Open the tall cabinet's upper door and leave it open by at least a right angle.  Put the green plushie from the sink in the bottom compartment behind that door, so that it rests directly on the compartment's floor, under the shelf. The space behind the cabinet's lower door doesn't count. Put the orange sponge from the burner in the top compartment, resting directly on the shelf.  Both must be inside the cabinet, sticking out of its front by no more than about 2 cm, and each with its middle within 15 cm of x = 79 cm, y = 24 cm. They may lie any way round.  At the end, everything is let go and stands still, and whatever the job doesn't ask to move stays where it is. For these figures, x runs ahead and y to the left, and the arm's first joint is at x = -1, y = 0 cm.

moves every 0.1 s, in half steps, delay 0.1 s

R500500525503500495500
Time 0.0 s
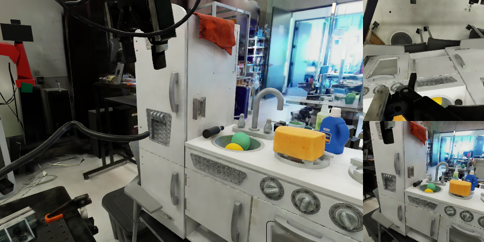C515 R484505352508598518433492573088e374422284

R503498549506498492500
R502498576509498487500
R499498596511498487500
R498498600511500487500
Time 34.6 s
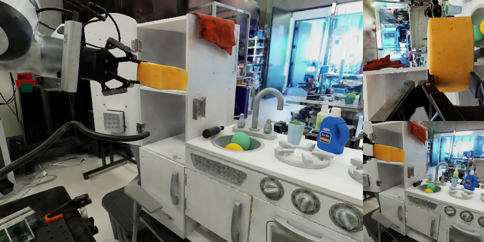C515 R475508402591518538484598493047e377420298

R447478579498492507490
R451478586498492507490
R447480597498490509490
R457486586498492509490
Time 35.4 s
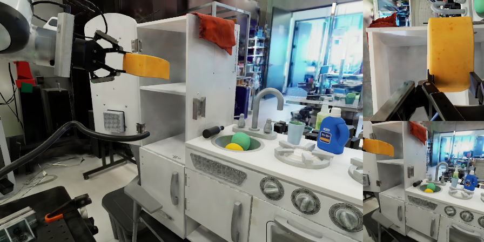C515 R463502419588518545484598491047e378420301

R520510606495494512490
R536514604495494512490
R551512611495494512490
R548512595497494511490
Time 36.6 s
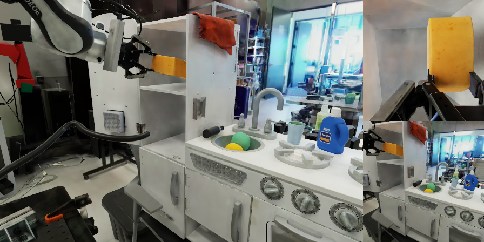C515 R481503447584524549479597488047e399424322

R547516566496494507490
R537520559495494505490
R528522550497494505490
R524522543497494505490
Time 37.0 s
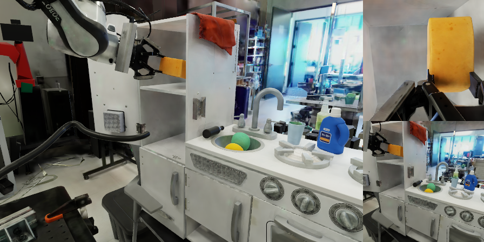C515 R486505453583525549478597487047e404426327

R521522540497496505490
R521520538497496505490
R521520538499496504490
R520520536499496504490
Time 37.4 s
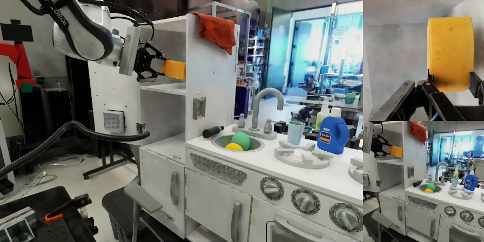C515 R488507455583526550478597487047e406428329

R517516533
R514512529
R511508526499498504523
R511506524499498504523
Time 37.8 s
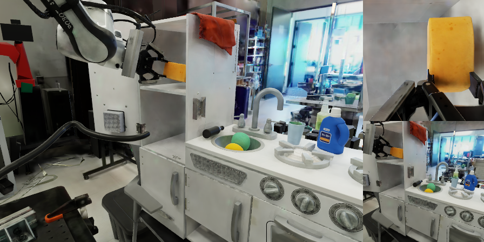C515 R489509456583526550478597486047e408429331

R511506524499496504523
R508508521499498504518
R506506515499498502509
R503506510
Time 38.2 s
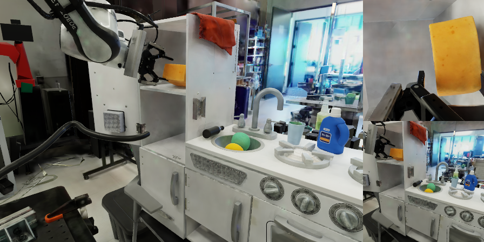C515 R490509458582527551477596486070e409430332

R497502505
hold
R496498499
R495496497
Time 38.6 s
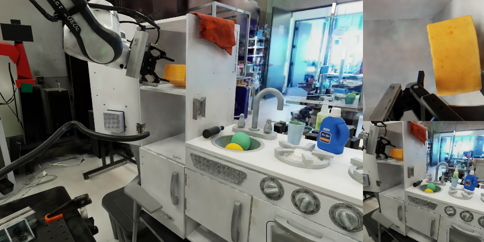C515 R491510460581528551476596486070e410430333

R497498497
R498498494
R500498494
R500498494
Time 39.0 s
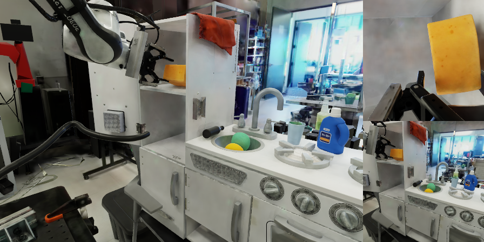C515 R490510460581528551476596486070e410430333

R498496494
R499496496
R497496497
R497498497
R499498496
R499500496
R499500496
R499502496
R499502496
R499502496
hold
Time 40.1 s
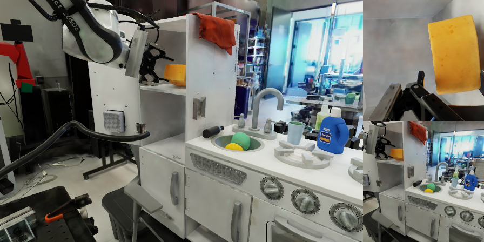C515 R490510460581528551476596486070e410430333

hold
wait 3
R485500490
R468500480
R446498461499502504500
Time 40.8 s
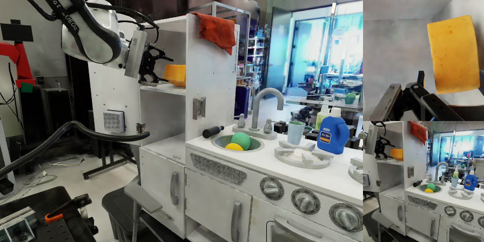C515 R490510459581528551476596485070e409430332

R432494446500502506500
R444490453500502506500
R443486443499502511500
R443488435496504518500
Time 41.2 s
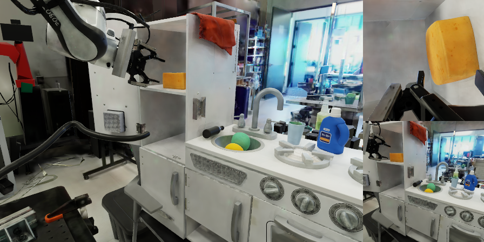C515 R482510453581531550473595485070e404426327

R437488428496504522500
R451488443496502516500
R463490433497504519500
R475498422499506525500
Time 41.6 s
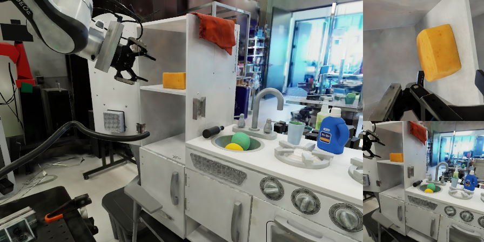C515 R474509444579540547463592485070e397423320

R483502422497506528500
R509506419502510531500
R531510421504512532500
R538514434505512528500
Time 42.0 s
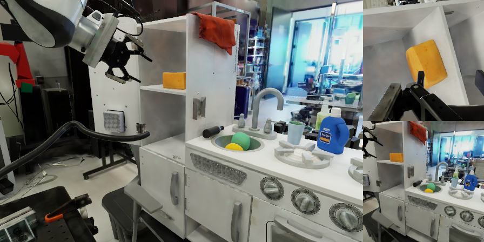C515 R473510433575551542449585487070e392421312

R549518437506512529500
R553522442508512529500
R552520449507512527500
R556520446508512529500
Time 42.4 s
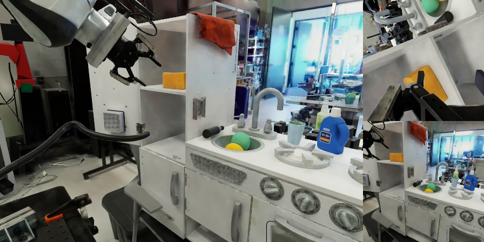C515 R480513422570561538436576495070e392420309

R558520445508514531500
R553520450507512527500
R557520449507512527500
R558524447508512529500
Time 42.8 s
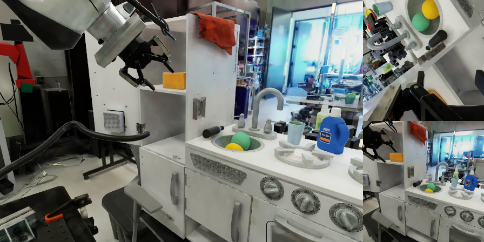C515 R489515413563570535425565505070e394420307

R555524452507510527500
R559526451509510527500
R562530452510512528500
R557528460507510525500
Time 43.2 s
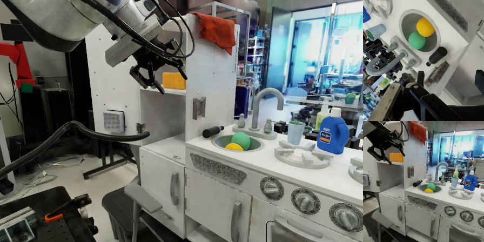C515 R497518403554577533416552515070e396420306

R563534471509510527500
R568538477512510528500
R565538487509508525500
R575542502511508524500
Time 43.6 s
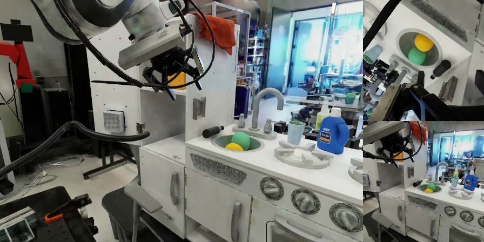C515 R505523395544583534411537525070e399421307

R584548521513506524500
R589548532513506524500
R594554547514504521500
R596558557515504519500
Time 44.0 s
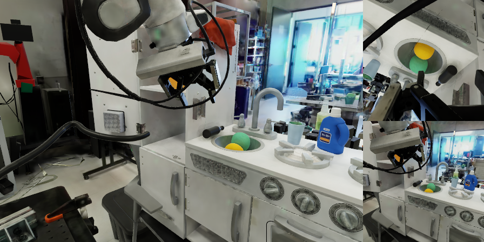C515 R513529393535585539409523533070e405423314

R598560565517504518500
R579548555513500511500
R580548557513500511500
R579550562516500512500
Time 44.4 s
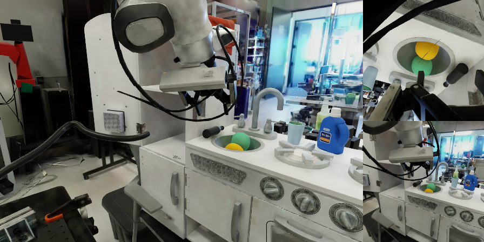C515 R522536399529585544408512538070e415428322

R584554566520502513500
R572544553515500510500
R577548554515500510500
R574546552517502510500
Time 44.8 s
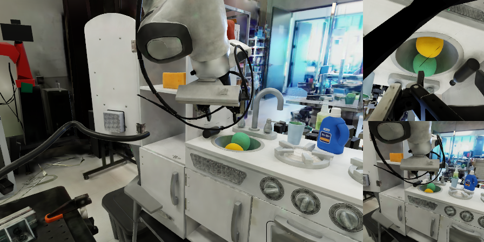C515 R529543405525583550409503541070e424434327

R573544555518502512500
R569544550517500510500
R561536542512500507500
R553532535512500505500
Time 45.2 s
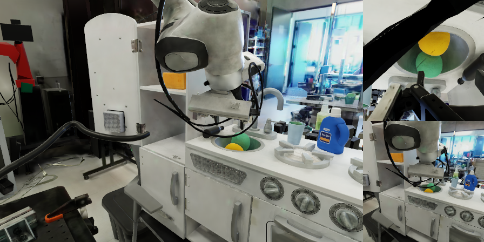C515 R536548411522580555410495542070e432440330

R546526533510500506500
R541522530510500506500
R538520527509498504500
R537520523509500504500
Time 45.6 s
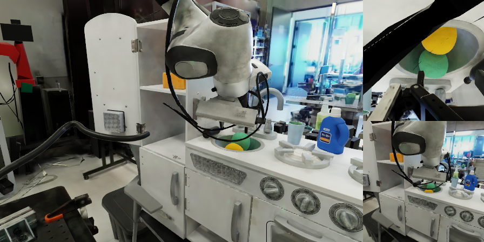C515 R540551414520579558410492543070e436444331

R537520521509500504500
R534520520507500504500
R531518516507498504500
R529516515507498502500
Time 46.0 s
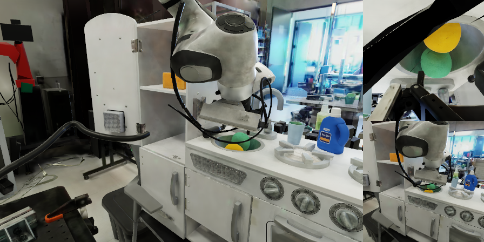C515 R542552416520578559411490543070e438447332

R524512512
R521510509
R519510507
R519508507
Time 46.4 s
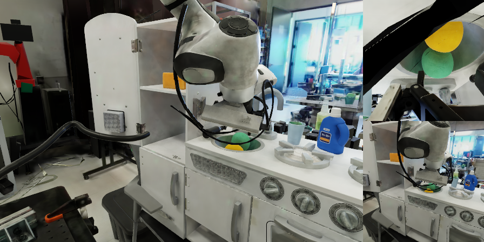C515 R543553416519577560411488543070e440448332

R518510505
R514508505
R507506504
hold
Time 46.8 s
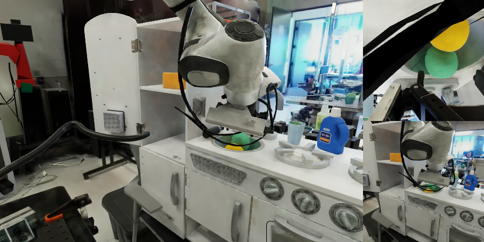C515 R545554417519576562410487543070e442450332

hold
R496496499
R497496497
R497498497
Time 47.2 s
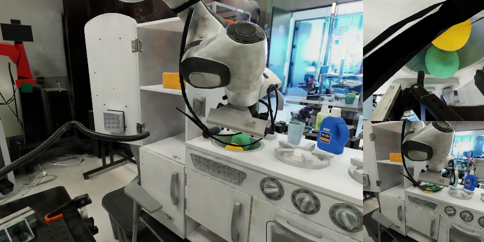C515 R546554418518576562410487542070e442451332

R497498497
R497498497
R497498497
R497498497
R497498497
R504518514499502502500
R510536530
R510538530
R515550540
R520552542499506502500
R524550541501506502500
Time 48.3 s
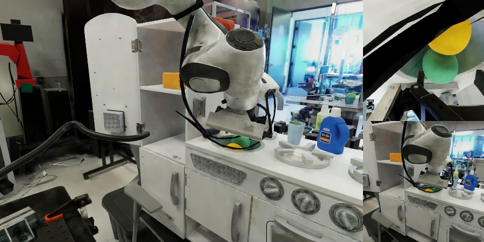C515 R545558421517576562410486541070e444454334

R524544537500506500500
R525538533500506500500
R524532529499506498500
R524528527498508499500
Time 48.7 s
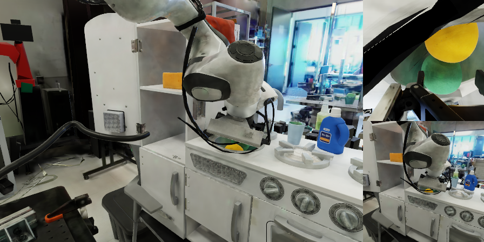C515 R546563425516576563410485541070e446458336

R521528525498508499500
R521528523498506499500
R520528521498506499500
R520528520498506499500
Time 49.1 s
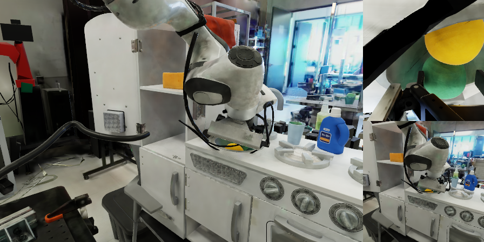C515 R547565427516576563410485541070e447461338

R519524516498506499500
R516518512498506499500
R515514510498506499460
R515512508498506499460
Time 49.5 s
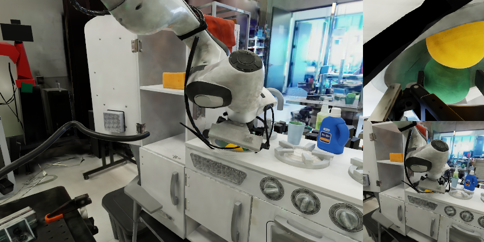C515 R547567428516576563410485541069e448463339

R514512507498506499460
R512514507498506499460
R510514506498504499460
R508510506498504499460
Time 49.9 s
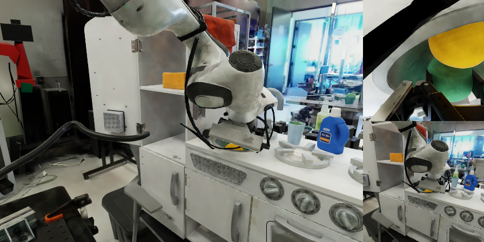C515 R548568429517576562411485543050e448464339

R505506505499502498460
R505504503
R503502503
R502502501
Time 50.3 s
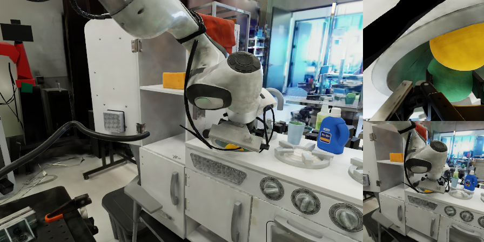C515 R549568429518577561411486544050e448464340

R502502501
R502502501
R502502501
R502502501
R502502501
R502502501
R502502501
R502502501
R502502501
R502502501
R502502501
R502502501
R502502501
R502502501
R499474498
R498448492
R481412474498504501490
R463378454494510502490
R437384436490514503490
R412406420486518504490
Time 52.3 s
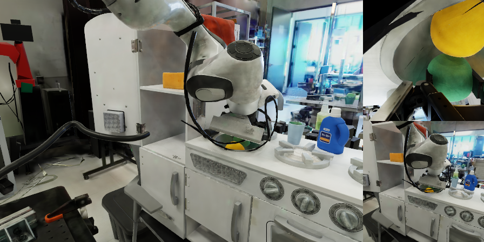C515 R550560428521577560413487547050e445460339

R395438404483520507490
R406468413486516508490
R405480410484516509490
R404484406483518507490
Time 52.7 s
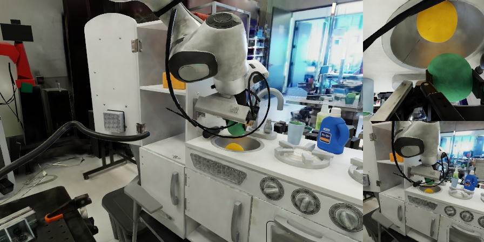C515 R542551421526580553418490556050e436448337

R398482399481522507490
R411482416485516506490
R403480418488516508490
R397480416488518508490
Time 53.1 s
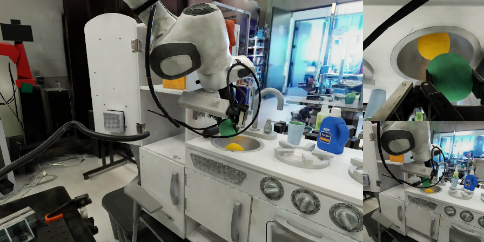C515 R534550412530585544424494564050e427440336

R389482410485522506490
R403484425489516507490
R391492442491514506490
R384498455493512506490
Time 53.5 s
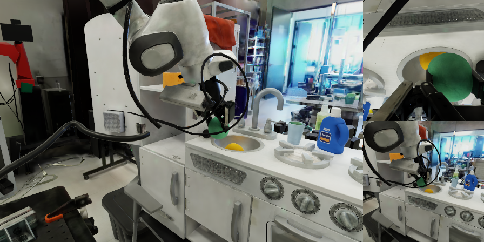C515 R525548406534587535430498572050e419434334

R373506460493514504490
R393506465495510505490
R396512483499506504490
R401516496503504503490
